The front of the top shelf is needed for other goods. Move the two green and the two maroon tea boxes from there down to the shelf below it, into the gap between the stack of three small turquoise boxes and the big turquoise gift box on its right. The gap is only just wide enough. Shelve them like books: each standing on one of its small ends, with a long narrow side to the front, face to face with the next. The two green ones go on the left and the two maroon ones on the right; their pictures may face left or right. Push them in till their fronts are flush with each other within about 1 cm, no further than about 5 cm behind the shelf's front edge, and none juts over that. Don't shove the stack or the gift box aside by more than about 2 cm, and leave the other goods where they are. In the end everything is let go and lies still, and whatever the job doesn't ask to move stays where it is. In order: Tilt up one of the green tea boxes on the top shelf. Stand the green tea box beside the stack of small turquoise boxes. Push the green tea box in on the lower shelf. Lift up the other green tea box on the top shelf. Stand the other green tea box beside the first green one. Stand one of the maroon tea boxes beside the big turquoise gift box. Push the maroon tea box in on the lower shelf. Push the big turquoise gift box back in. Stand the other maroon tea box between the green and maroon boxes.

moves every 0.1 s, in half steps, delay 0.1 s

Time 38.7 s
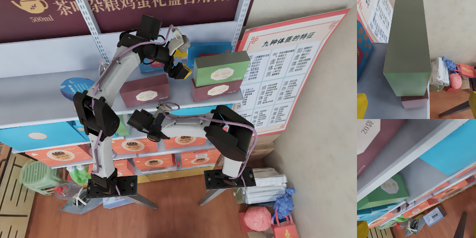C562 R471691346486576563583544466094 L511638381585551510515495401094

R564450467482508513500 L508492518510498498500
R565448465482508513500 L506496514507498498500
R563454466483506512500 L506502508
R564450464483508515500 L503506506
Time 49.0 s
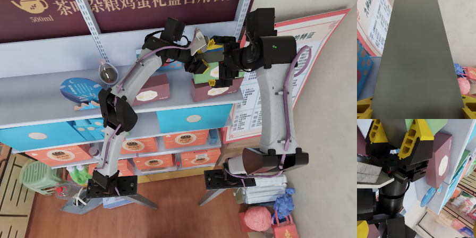C562 R525616359445567550505562422094 L529643387585551513515500401052

L417442480533504500490
L418446467534508502490
L420440463541510503490
L421448461544510503490
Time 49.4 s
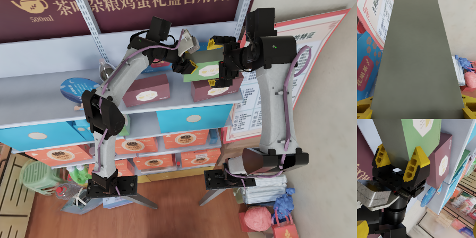C562 R525616359445567550505562422094 L518640385584551517515508401052

L431462463538508506490
L431466457538506506490
L431466454541506506490
L435474458536504506490
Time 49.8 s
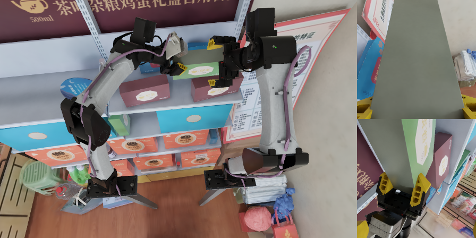C562 R525616359445567550505562422094 L507634379584549523510528405053

L434468460538504506490
L439470462538504506490
L439480459534504507490
L458486472524502506490
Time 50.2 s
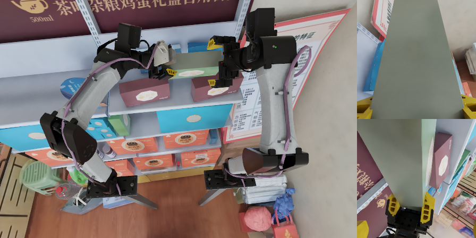C562 R525616359445567550505562422094 L497630372584546529507544410053

L465488476523502505490
L470494477519502504490
L465500476517500505490
L468494478516500504490
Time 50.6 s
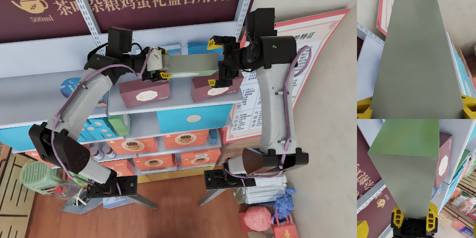C562 R525616359445567550505562422094 L493628368583544533505553415053

L474490481514500502490
L477492484511500502490
L477498484509500503490
L475500482509500503490
